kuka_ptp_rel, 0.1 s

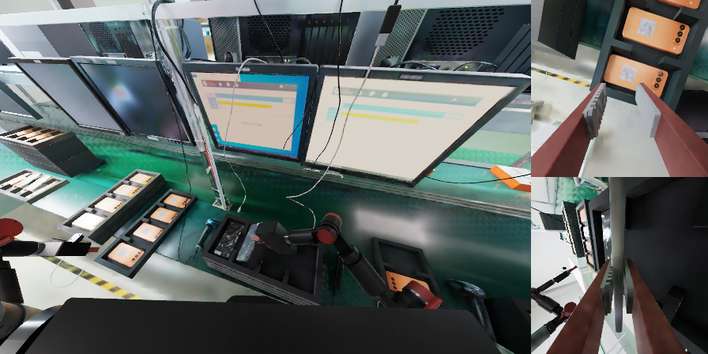R joints 124 -87 -127 -93 47 73 63, 376 46 195, 23 73 -64, -19 -61 -77, 9. L joints -89 -61 43 -100 -36 103 33, 339 739 149, 35 1 -94, 3 -100 0, 30. Torso joints 651. Base. Head 0 41. Camera 108 -3 789, 73 2 -68, 3 -100 -1

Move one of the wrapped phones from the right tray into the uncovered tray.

R: PTP_REL {A1 -0.27, A2 0.01, A3 -0.32, A4 0.84, A5 0.02, A6 -0.97, A7 -0.60}
R: GRIP(0.0)
L: GRIP(30.0)
